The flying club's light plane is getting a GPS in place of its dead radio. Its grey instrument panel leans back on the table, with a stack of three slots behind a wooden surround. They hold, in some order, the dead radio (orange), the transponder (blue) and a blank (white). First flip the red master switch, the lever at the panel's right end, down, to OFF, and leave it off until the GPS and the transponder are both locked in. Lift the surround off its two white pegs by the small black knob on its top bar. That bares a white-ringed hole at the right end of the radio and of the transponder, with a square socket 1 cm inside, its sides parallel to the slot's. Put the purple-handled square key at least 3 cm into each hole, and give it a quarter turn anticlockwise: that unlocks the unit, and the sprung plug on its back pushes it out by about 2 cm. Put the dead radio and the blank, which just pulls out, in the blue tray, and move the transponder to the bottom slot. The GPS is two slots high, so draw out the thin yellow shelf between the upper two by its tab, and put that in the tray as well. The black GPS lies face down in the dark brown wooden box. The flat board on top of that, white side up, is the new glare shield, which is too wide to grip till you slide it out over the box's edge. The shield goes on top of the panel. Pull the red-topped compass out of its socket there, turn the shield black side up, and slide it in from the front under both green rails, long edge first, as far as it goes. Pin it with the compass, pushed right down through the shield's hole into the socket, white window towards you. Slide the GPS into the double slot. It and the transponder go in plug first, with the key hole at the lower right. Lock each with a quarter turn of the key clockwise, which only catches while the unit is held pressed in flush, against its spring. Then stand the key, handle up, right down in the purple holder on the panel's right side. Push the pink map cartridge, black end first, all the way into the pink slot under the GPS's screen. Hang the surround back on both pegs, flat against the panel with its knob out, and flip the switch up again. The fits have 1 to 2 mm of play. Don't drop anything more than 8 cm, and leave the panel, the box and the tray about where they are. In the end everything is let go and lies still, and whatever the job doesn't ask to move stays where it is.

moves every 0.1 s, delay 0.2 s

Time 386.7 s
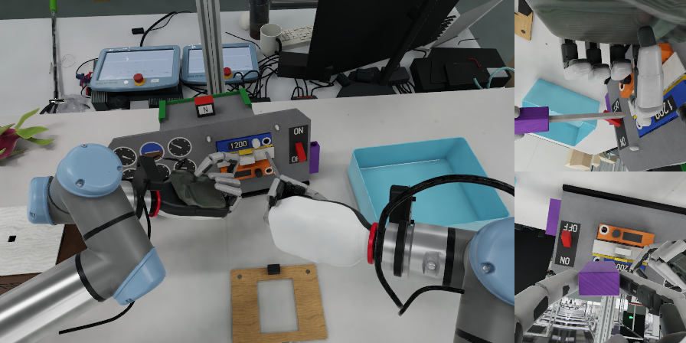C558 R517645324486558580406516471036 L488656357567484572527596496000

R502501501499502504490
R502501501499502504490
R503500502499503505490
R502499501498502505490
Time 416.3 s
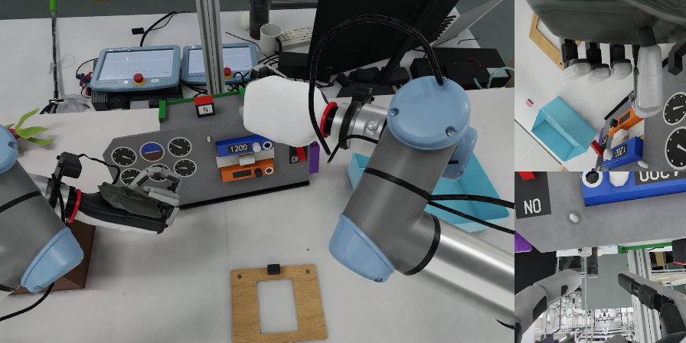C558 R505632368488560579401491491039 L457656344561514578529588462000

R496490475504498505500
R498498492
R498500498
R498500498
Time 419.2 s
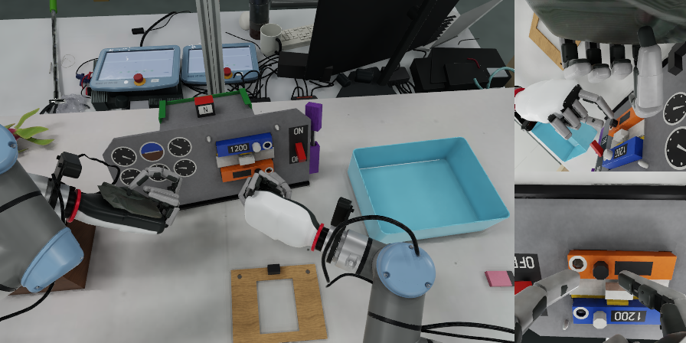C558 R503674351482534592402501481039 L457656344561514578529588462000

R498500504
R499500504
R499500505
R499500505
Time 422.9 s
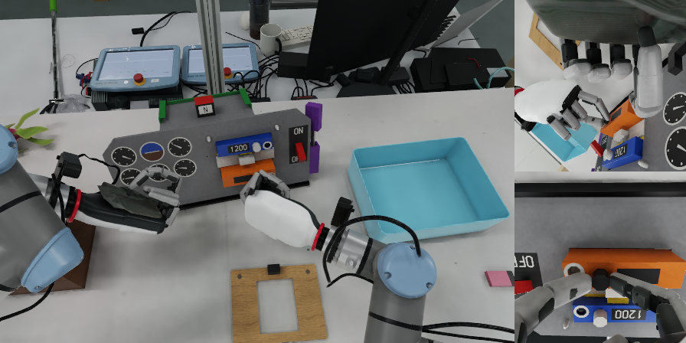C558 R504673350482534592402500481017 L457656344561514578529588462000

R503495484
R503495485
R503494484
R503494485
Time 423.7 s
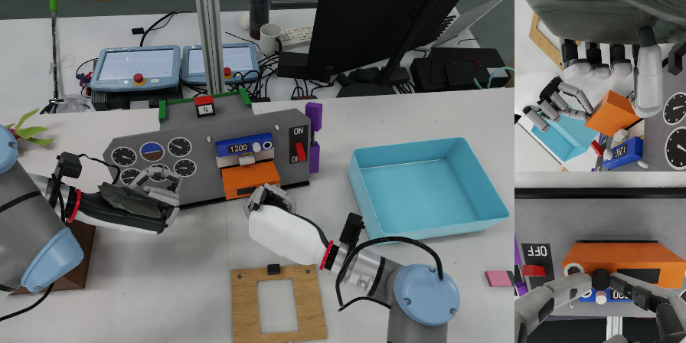C558 R506669340482534592402500481017 L457656344561514578529588462000

R502496490
R502496491
R501497491
R501497492
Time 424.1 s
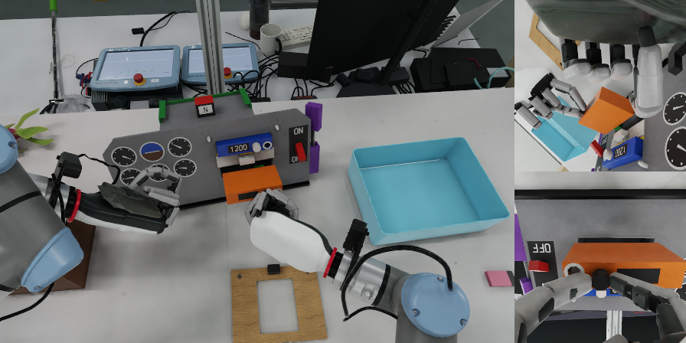C558 R507668336482534592402500481017 L457656344561514578529588462000

R501497493
R501497494
R501498495
R501494493
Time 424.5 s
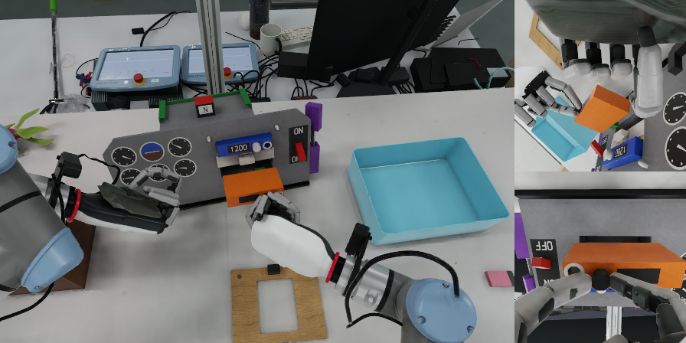C558 R507666334482534592402500481017 L457656344561514578529588462000

R501490492
R501487490
R501492494
R501496497
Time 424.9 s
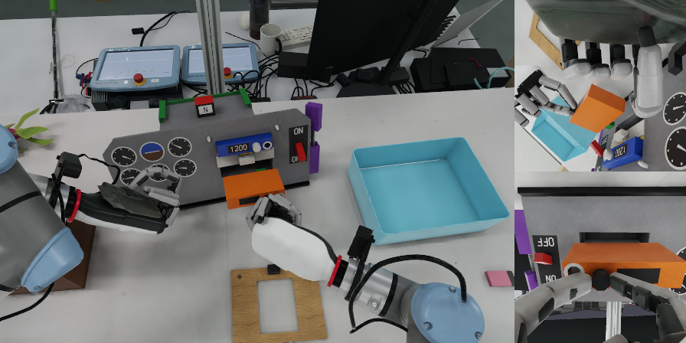C558 R508664331482534592402500481017 L457656344561514578529588462000

hold
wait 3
R514492499498499501490
R543472495494496504490
R569452487490493506490
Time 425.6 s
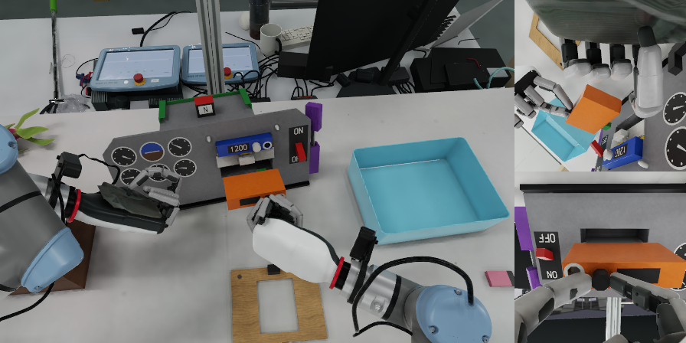C558 R508662330482534592402500481017 L457656344561514578529588462000

R564452484490493505490
R534473489494496502490
R508492497
hold
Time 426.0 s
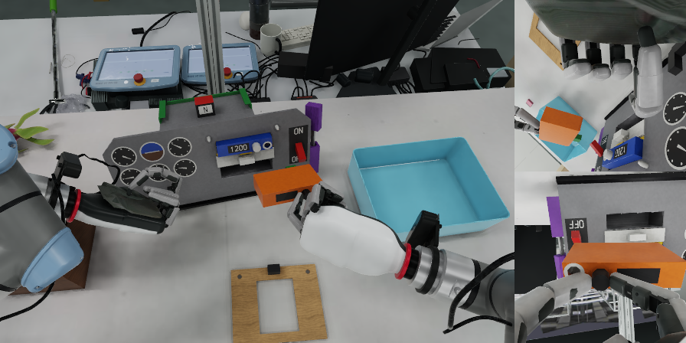C558 R528648326474542587404493474017 L457656344561514578529588462000

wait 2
R519504510499502499490
R569510530497508497490
R634516550494515495490
R608512538495512496490
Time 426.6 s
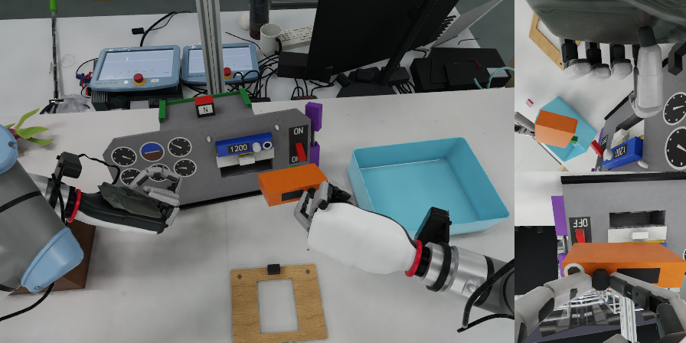C558 R529647327473543586404492474017 L457656344561514578529588462000

R624508532493514496490
R622504521493514498490
R611503518494513498490
R564501506497507499490
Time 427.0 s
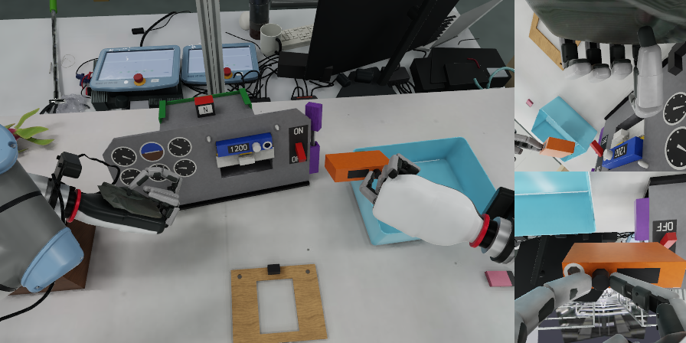C558 R566652340488549586401496488017 L457656344561514578529588462000

R521500501
R518500501
hold
hold
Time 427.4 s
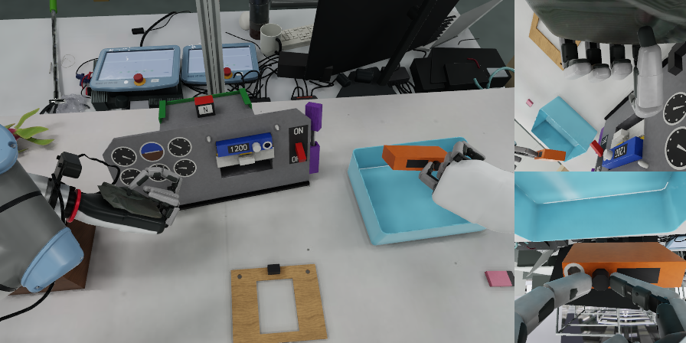C558 R599652346501554584400498502017 L457656344561514578529588462000

hold
R498515503498497500490
R495547509494490500490
R494573514490484499490
R496566512490485499490
R499534507495492499490
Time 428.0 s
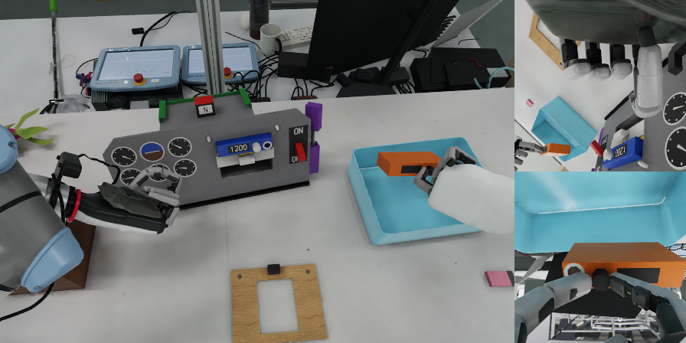C558 R598662348495558581400498495017 L457656344561514578529588462000

R499508503
R499498501
hold
hold
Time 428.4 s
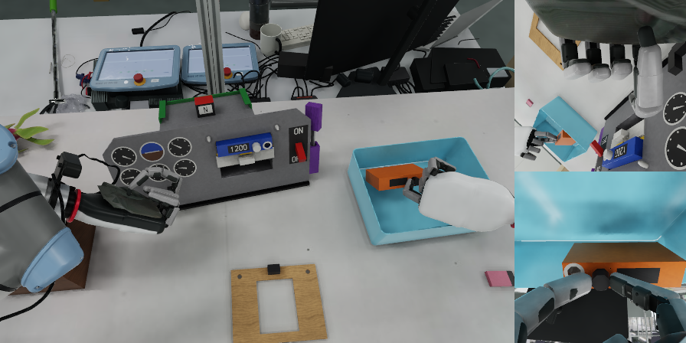C558 R598675350488563577401499485017 L457656344561514578529588462000

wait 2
R499502500
R499505500
R500507500
R499507501501500501490
R499507501
R499507501
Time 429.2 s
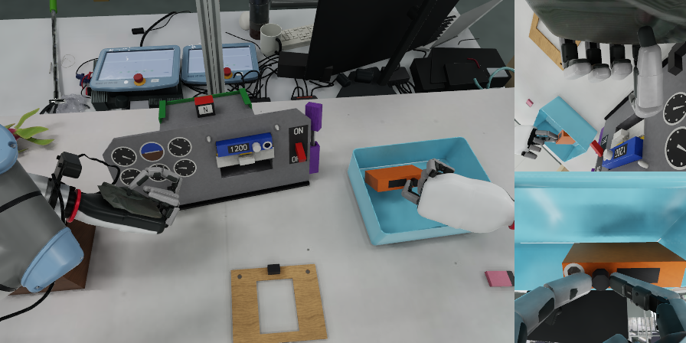C558 R598676350488563577401499485017 L457656344561514578529588462000

R499507500501499500490
R499507500
R499505500
R499502501
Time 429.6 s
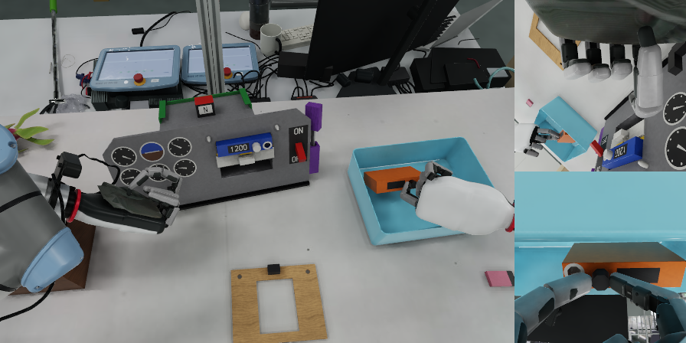C558 R597679350487562577401498485017 L457656344561514578529588462000

R499500501500500501540
R499500501500500501540
R500500500500500501532
R500501500500500500516
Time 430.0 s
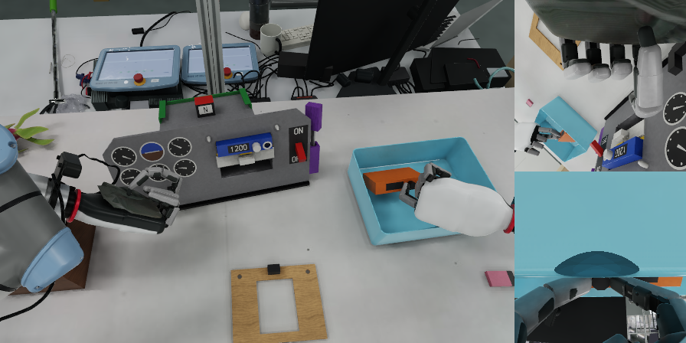C558 R597679350486562578401498484027 L457656344561514578529588462000

R500501500500500500510
R500500500500500500506
R500500500500500500505
R500500500500500500505
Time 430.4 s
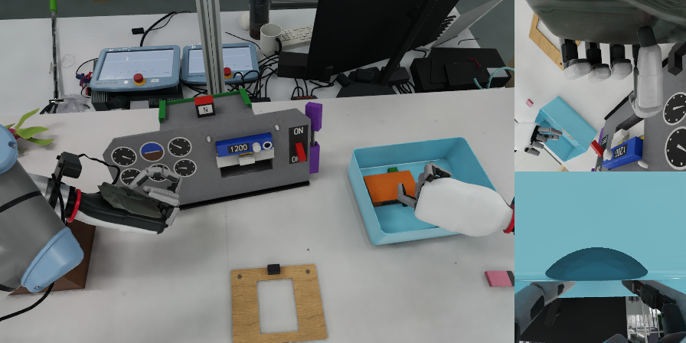C558 R597680350486562578401498484048 L457656344561514578529588462000

R500494498500500500505
R501489495500500500505
R501488495500500500505
R502488495500500500505
R502487495500500500505
R502488495500500500505
R502494497500500500505
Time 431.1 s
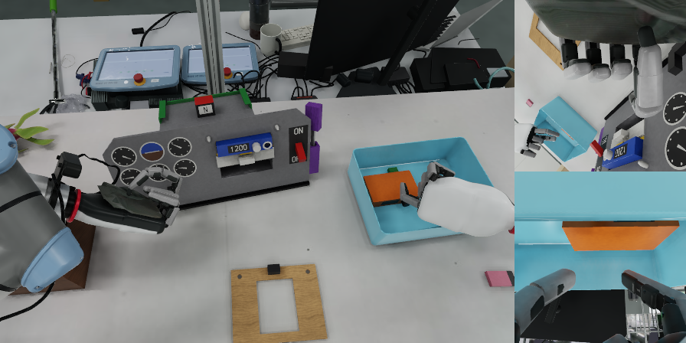C558 R597676348486561578401498484048 L457656344561514578529588462000

R501498499500500500505
R501499500500500500505
R500499500500500500505
R501499500500500500505
R500499500500500500505
R455484505505495503505
R358445507517486510505
R367449506516487510505
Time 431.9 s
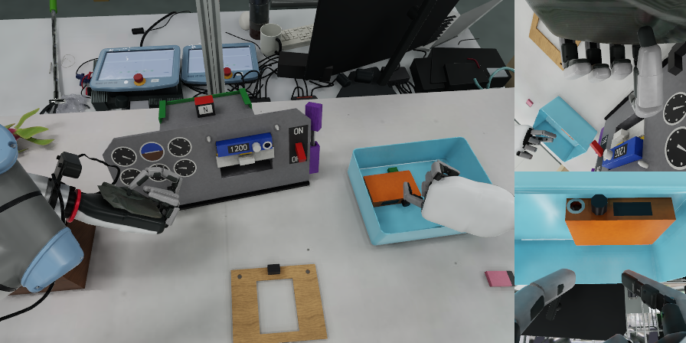C558 R597673347486561578401497484048 L457656344561514578529588462000

R332423490520485515505
R410456490511492509505
R387440482513490511505
R462479493505497504505
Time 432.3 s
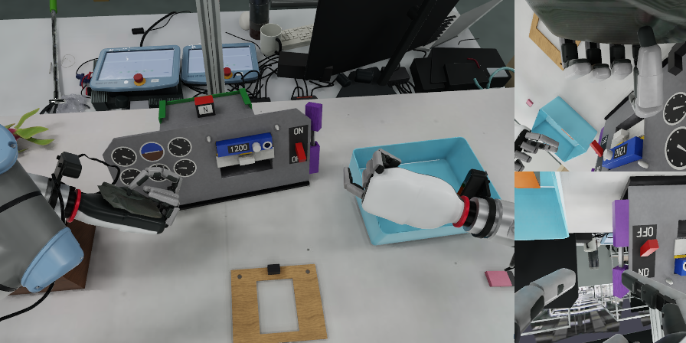C558 R549653347465541584406489467048 L457656344561514578529588462000

R469482493504497504505
R500501500500500500505
R500501500500500500505
R500501500499500500505
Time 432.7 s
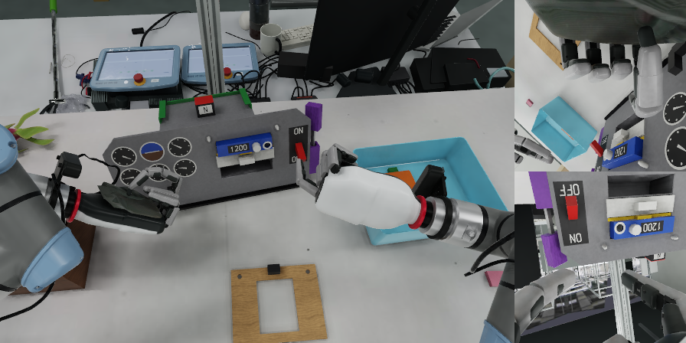C558 R530642343458532585409485460048 L457656344561514578529588462000

R499499500500500500505
R500500500500500500505
R500500501500500499505
R499499500500500500505
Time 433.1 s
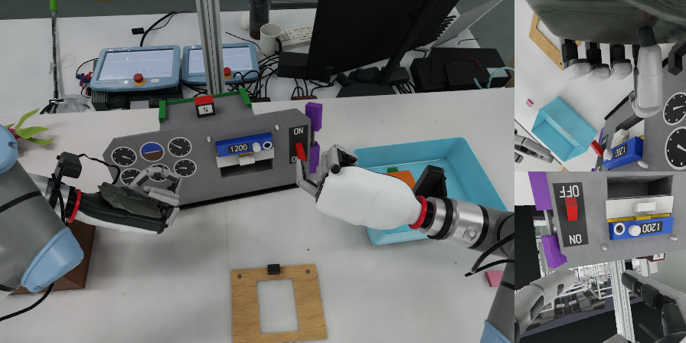C558 R530643343458532585409485461048 L457656344561514578529588462000

R500501500500500500505
R500500500500500500505
R493506504500501500505
R476522514500505497505
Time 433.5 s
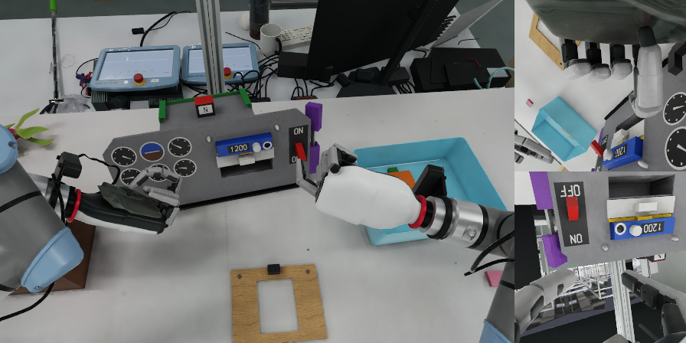C558 R530642344458532585409485461048 L457656344561514578529588462000

R451539525501509495505
R430550528501512493505
R423549523502512491505
R429539513502510491505
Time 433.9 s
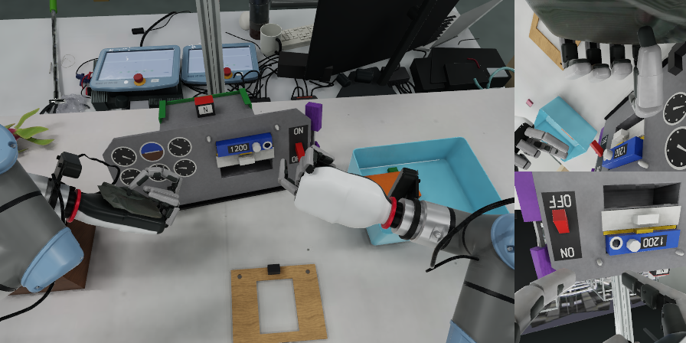C558 R522649348463533587407488465048 L457656344561514578529588462000

R450525505502507493505
R476511501501503497505
R493503500501501499505
R500500500500500500505
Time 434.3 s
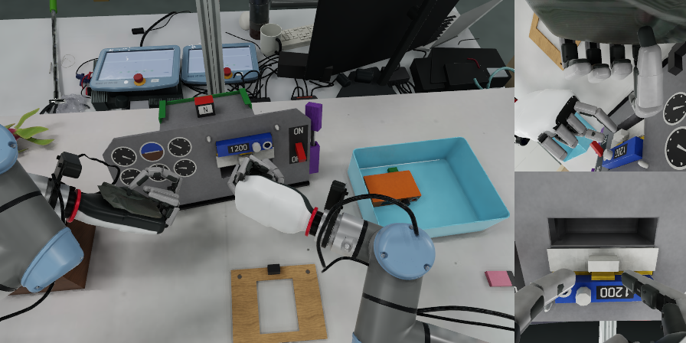C558 R497664354479534592402499478048 L457656344561514578529588462000

R500500500500500500505
R500500500500500500505
R500500500500500500505
R500500500500500500505
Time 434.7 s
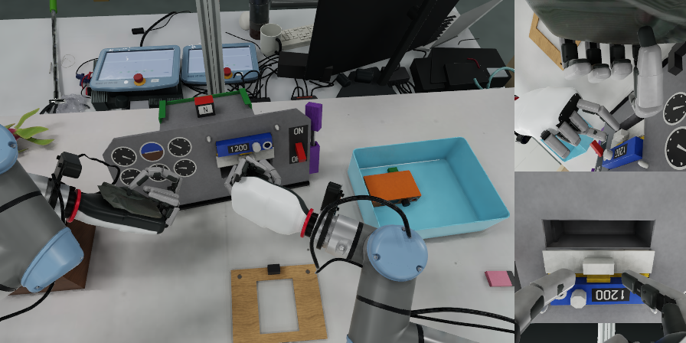C558 R496665353479534592402500478048 L457656344561514578529588462000

R500500500500500500505
R498503507500500500505
R496508520500500500505
R494510526500500500505
R496506518500500500505
R498501506500500500505
